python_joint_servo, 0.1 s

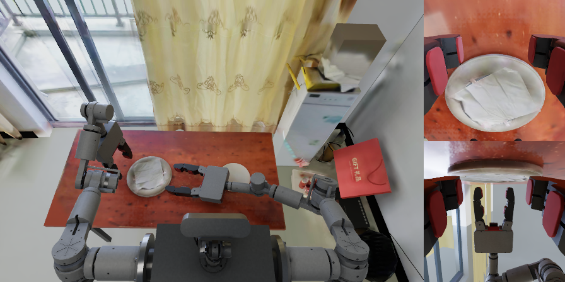R joints -39 82 7 -66 -34 -15 -97, 468 195 51, 24 94 -24, -97 25 1, 106. L joints -153 -83 105 -54 -22 115 -85, 537 470 49, -2 -6 -100, 95 -30 0, 106. Camera -126 23 1295, 56 -2 -83, 0 -100 2
right.servo_j([-0.688, 1.426, 0.118, -1.144, -0.589, -0.267, -1.689])
right.gripper.move(0.106)
left.servo_j([-2.666, -1.446, 1.825, -0.937, -0.387, 2.012, -1.492])
left.gripper.move(0.106)

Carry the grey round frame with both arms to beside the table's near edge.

right.servo_j([-0.709, 1.448, 0.135, -1.107, -0.601, -0.287, -1.708])
left.servo_j([-2.626, -1.450, 1.819, -0.995, -0.380, 2.020, -1.513])
